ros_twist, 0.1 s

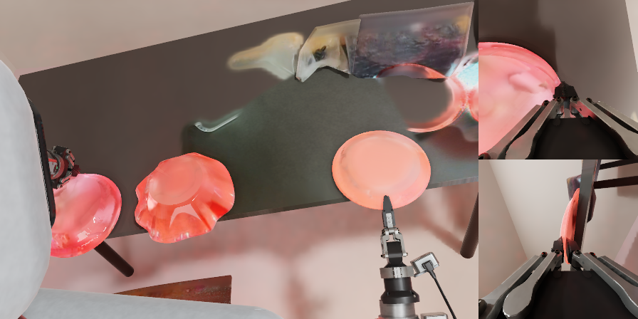R 471 -201 14, 91 13 39, 39 6 -92, 9. L 522 501 40, 47 19 -86, 88 -19 44, 0. Camera -6 -190 844, 55 29 -79, 16 -96 -24

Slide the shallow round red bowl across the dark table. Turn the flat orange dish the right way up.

right_twist: {linear: {x: 0.008, y: -0.010, z: 0.017}, angular: {x: 0.00, y: 0.07, z: 0.01}}
right_gripper: {position: 0.000}
left_twist: {linear: {x: -0.010, y: -0.006, z: 0.058}, angular: {x: -0.06, y: -0.09, z: 0.00}}
left_gripper: {position: 0.000}
